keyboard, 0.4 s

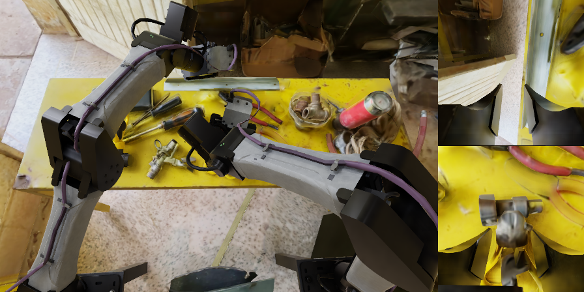R 47 588 255, 23 69 69, 96 -2 -29, 61. L -37 549 480, 50 73 46, 5 51 -86, 33. Camera 613, 2 92 38, 100 -3 0

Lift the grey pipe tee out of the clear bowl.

R> a6 r50 s17 i1 q1 j2 L> a7 r26 s25 k3 j2
